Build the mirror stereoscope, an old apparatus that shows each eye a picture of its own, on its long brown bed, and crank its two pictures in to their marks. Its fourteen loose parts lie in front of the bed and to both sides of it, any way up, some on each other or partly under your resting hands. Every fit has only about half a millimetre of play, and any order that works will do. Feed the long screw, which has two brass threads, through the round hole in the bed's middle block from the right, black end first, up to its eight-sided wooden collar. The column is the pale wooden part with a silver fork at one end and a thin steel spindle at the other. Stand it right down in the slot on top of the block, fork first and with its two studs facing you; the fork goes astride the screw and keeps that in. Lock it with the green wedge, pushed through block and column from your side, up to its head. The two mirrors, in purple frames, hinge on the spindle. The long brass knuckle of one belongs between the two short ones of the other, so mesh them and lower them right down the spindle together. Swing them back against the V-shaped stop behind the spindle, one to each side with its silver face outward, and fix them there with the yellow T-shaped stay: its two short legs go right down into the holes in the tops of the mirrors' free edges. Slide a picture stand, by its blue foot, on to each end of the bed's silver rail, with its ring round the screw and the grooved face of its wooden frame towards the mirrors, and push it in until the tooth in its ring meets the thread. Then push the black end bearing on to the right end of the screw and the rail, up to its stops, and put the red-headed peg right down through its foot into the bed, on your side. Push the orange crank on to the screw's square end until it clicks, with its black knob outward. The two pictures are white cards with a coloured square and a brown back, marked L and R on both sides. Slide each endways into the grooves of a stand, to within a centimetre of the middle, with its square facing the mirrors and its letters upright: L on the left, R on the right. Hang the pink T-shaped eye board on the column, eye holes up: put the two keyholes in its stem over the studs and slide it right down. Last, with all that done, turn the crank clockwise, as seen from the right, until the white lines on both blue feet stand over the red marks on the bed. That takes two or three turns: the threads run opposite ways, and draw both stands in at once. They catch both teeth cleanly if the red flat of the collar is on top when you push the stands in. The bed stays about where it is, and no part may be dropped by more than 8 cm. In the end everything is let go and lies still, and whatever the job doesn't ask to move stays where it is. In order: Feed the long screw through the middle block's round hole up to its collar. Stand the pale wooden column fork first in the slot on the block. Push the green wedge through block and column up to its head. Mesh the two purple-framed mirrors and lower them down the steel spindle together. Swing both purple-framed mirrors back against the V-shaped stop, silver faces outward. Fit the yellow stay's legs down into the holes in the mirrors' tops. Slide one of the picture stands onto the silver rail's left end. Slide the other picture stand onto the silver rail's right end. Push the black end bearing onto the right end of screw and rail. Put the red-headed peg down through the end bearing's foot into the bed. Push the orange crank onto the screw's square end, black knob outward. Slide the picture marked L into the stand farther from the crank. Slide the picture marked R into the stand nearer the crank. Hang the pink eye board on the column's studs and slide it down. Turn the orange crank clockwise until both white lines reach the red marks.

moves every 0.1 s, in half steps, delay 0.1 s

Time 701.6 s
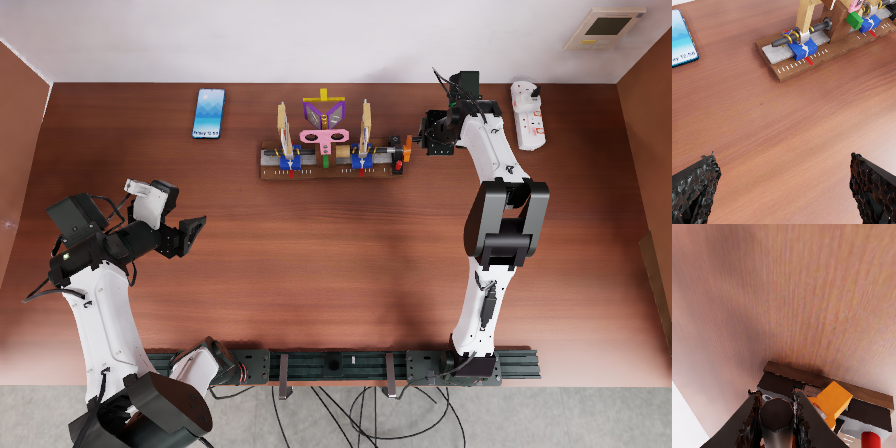C572 R554712375473590534504536407013 L429677313542564565587491452069

hold
hold
hold
hold
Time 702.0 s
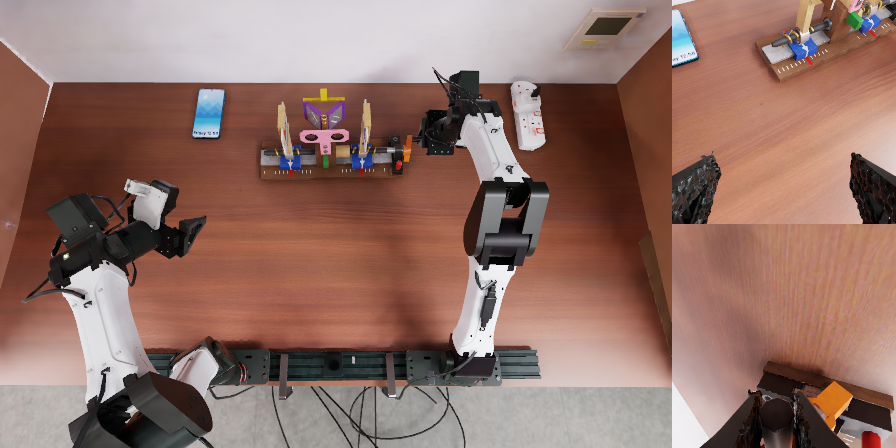C572 R554712375473590533504536407013 L429677313542564565587491452069

hold
R498500499497500501526
R498500499500500500526
R500500500500500500519
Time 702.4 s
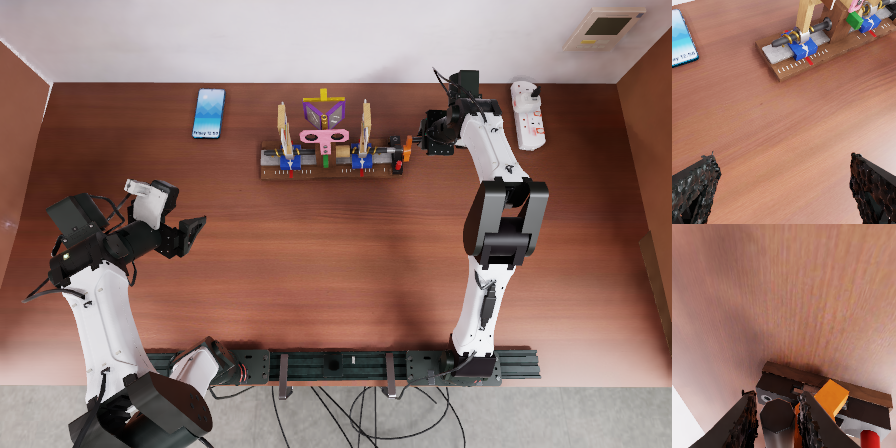C572 R554712375473591532504535406028 L429677313542564565587491452069

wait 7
R516468484502500501500
R532438471503498502500
R533414457509490501524
R539390459517484499524
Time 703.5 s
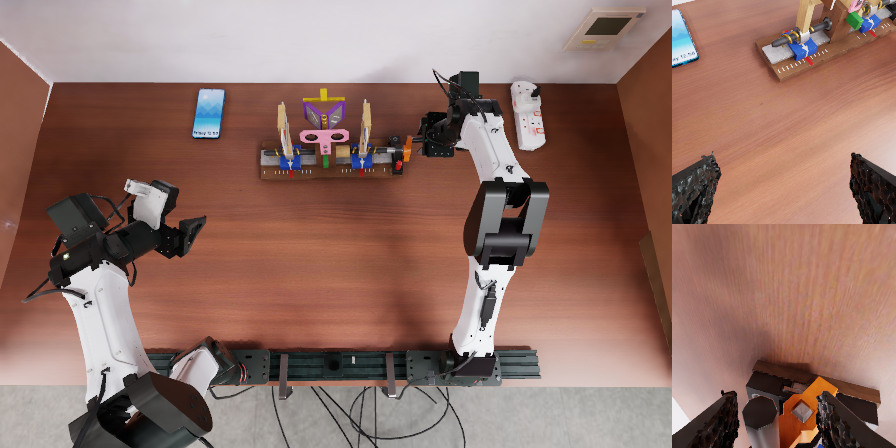C572 R555711373472591530504532405044 L429677313542564565587491452069

R532394463525472495511
R522412464528462490500
R512438460525456488500
R511450459524454485500
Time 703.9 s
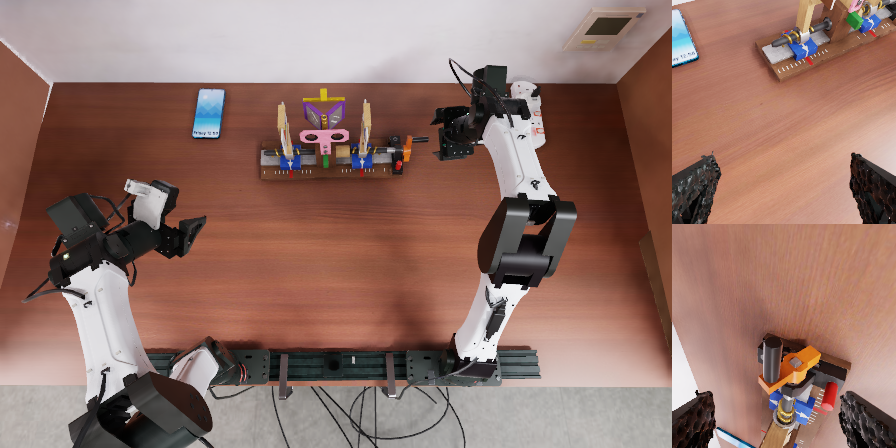C572 R559698368471589536515542410062 L429677313542564565587491452069

R512450457526452483500
R514446457527452485500
R516440455530452484500
R517440453533452483500
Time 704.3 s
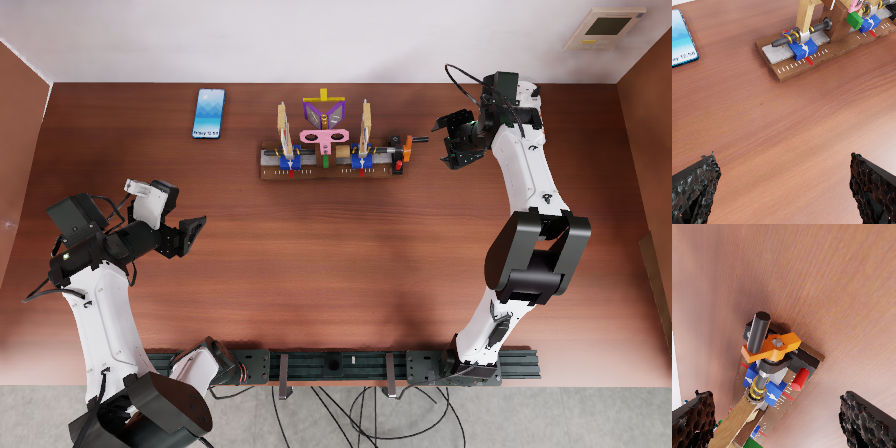C572 R560693361468587538537548420062 L429677313542564565587491452069

R514444450533452483500
R511448447533452483500
R510452446533452483500
R507454447534452482500
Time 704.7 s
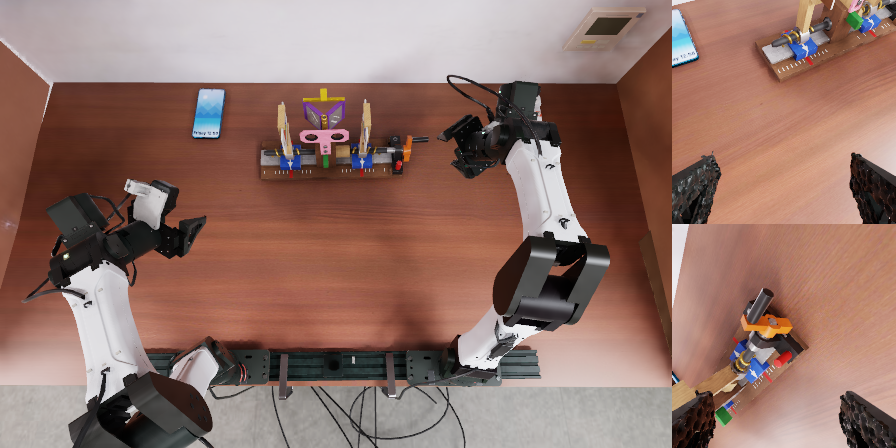C572 R562687354466584543556554438062 L429677313542564565587491452069

R507458447534452482500
R505460446535452480500
R503464445533454479500
R502466443533454479500
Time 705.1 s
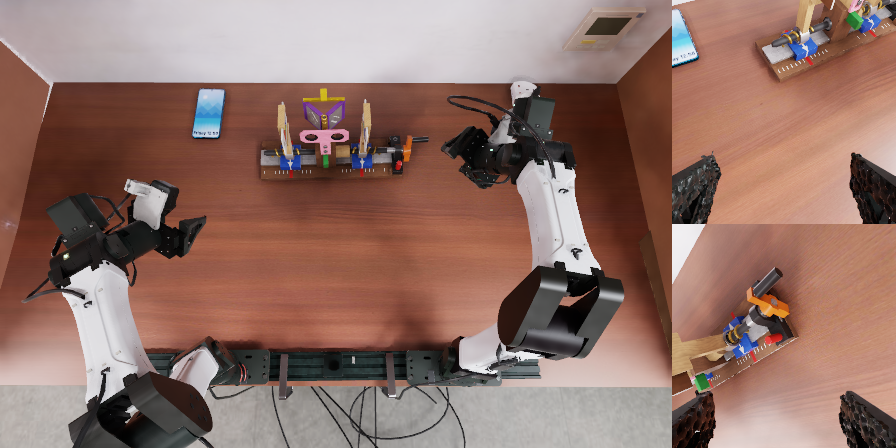C572 R563682346464580547572556460062 L429677313542564565587491452069

R501468445533454479500
R501472445536454478500
R501476445536456478500
R496478445534456477500
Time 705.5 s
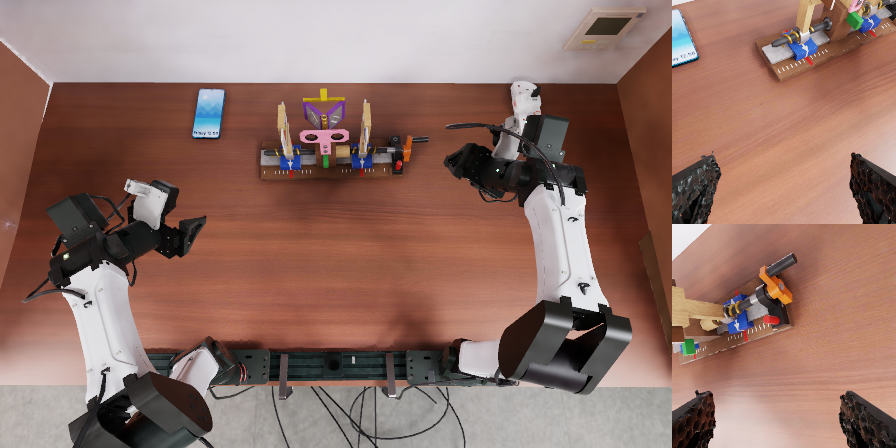C572 R564679338462577551584552484062 L429677313542564565587491452069

R495480446536456476500
R495484446536456476500
R493488445536458476500
R492490447536458476500
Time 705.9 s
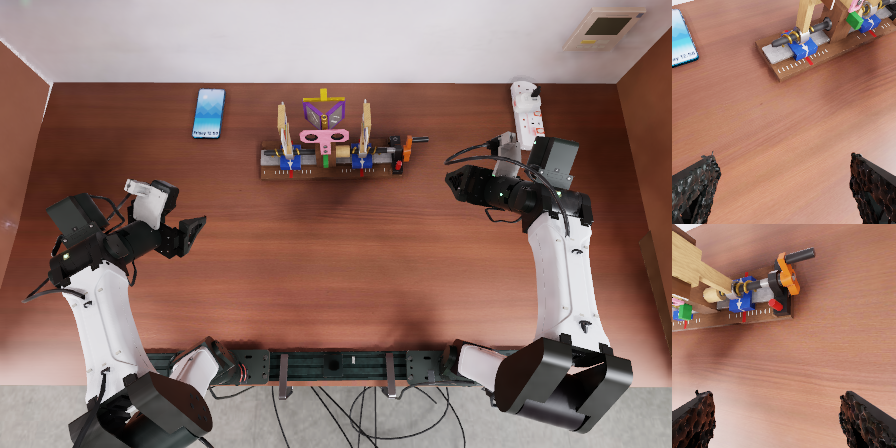C572 R564677330460573555590543509062 L429677313542564565587491452069

R490492447536460476500
R492494451533462476500
R491496463527470482500
R492498468523474484500
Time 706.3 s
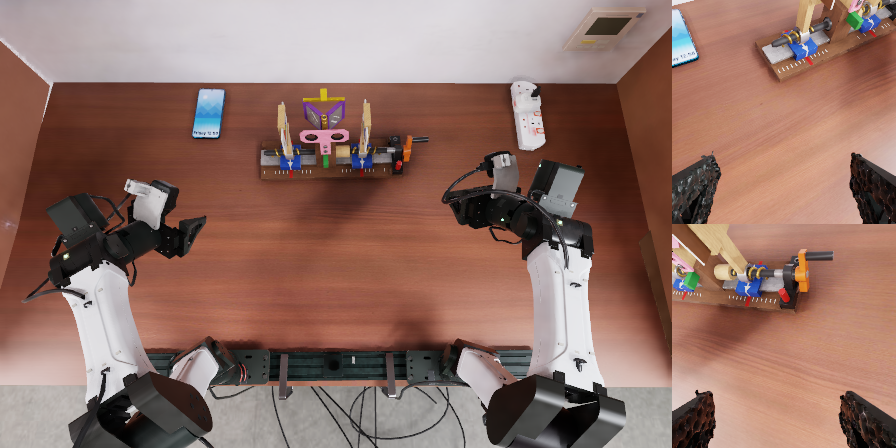C572 R563676323458569559591529530062 L429677313542564565587491452069

R493500471522476486500
R493500471519478486500
R493500474518480488500
R494500479514486493500
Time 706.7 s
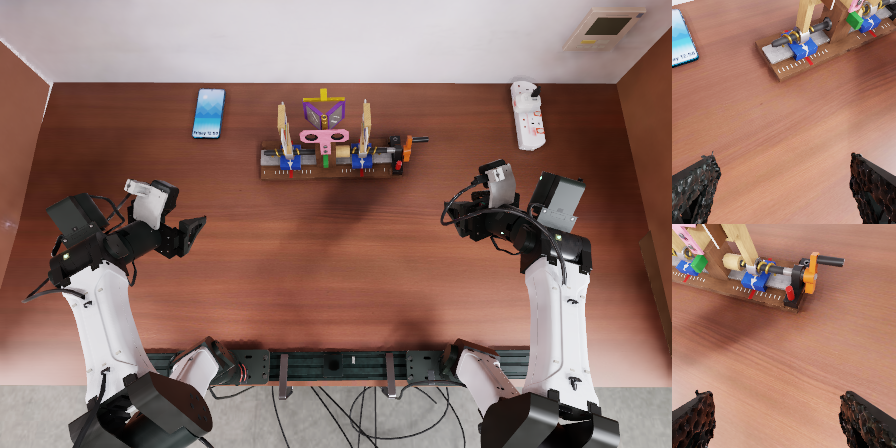C572 R562676320458567561589518542062 L429677313542564565587491452069

R494502479513486494500
R496502478514486493500
R494502477516484491500
R495500482512488493500
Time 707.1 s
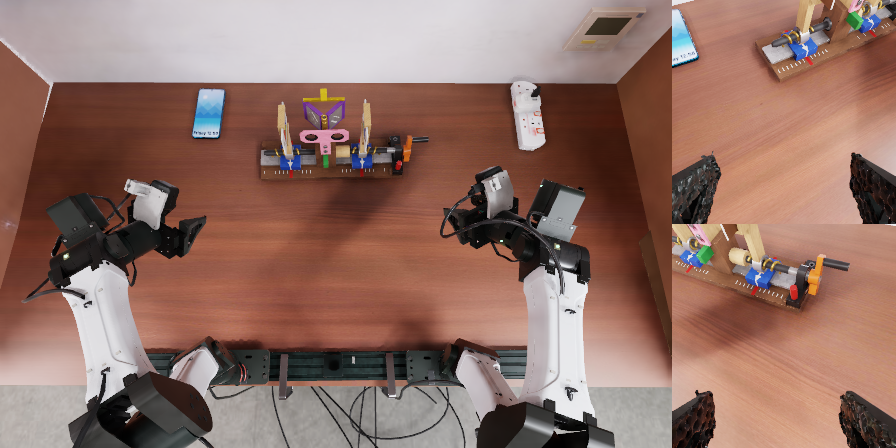C572 R562677317457566562587512548062 L429677313542564565587491452069

R494498487508492498500
R497500491504494501500
R497500491
R497500491
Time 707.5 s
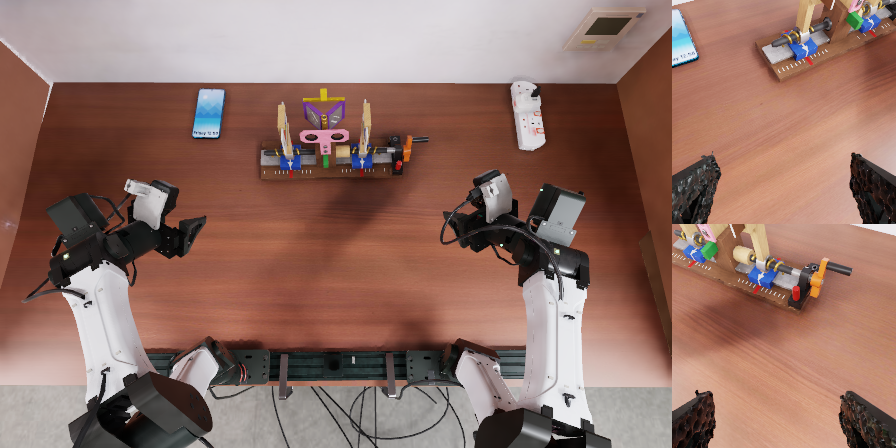C572 R561677316457565563586508551062 L429677313542564565587491452069

R497500491
R496500492
R496500495
hold
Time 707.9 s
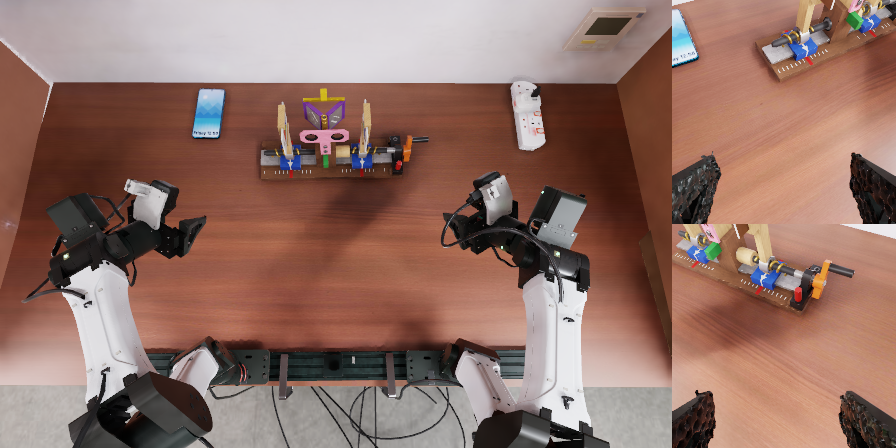C572 R561677316456564563585508552062 L429677313542564565587491452069

hold
hold
hold
hold
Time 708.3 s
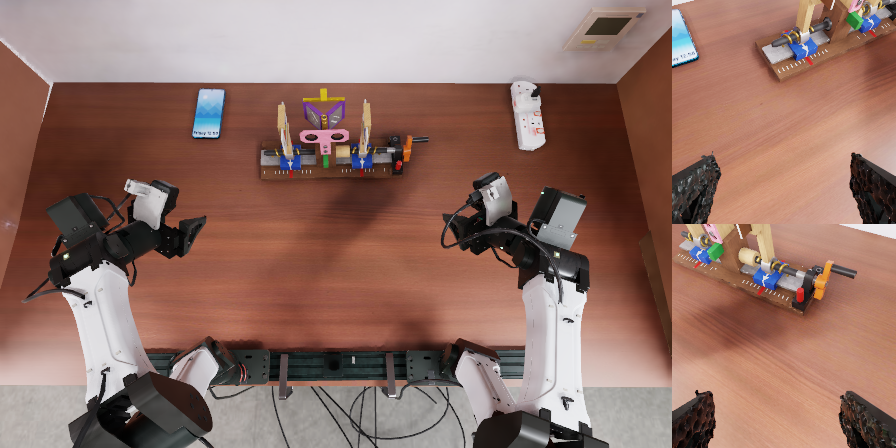C572 R561677315455564563585508553062 L429677313542564565587491452069

hold
hold
hold
hold
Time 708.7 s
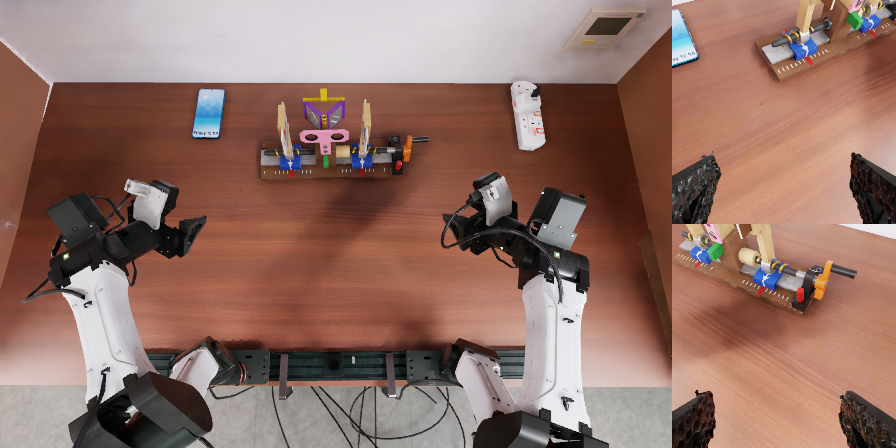C572 R561677315455564563585508553062 L429677313542564565587491452069

hold
hold
hold
hold
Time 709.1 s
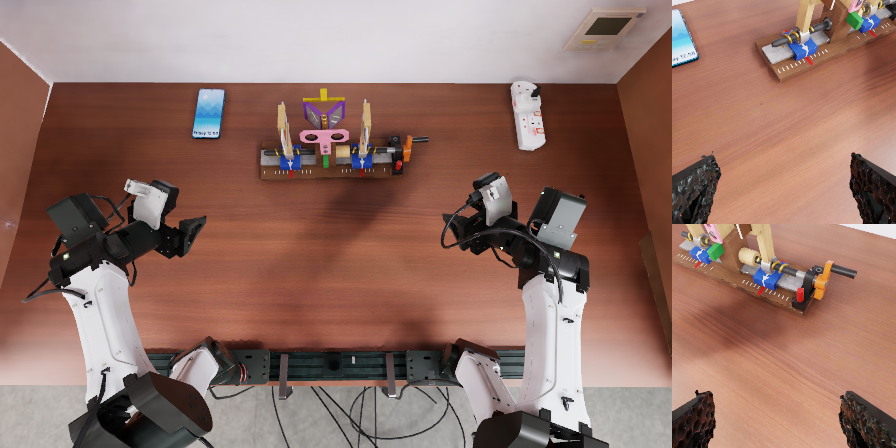C572 R561677315455564563585508553062 L429677313542564565587491452069

hold
hold
hold
hold
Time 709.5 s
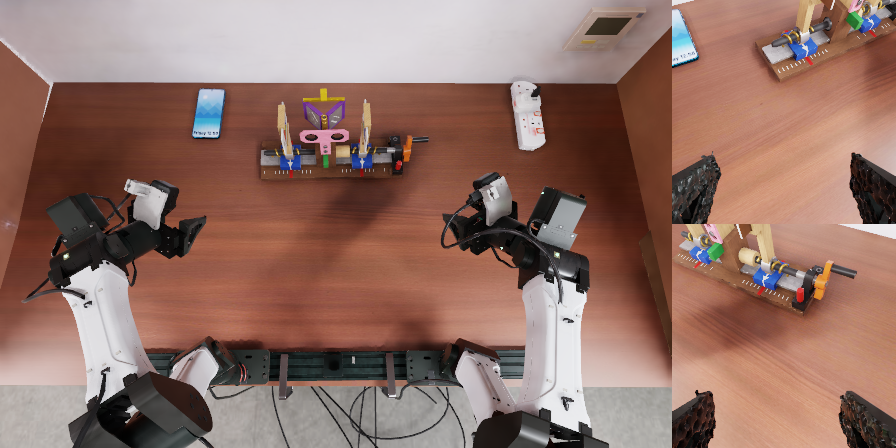C572 R561677315455564563585508553062 L429677313542564565587491452069

done
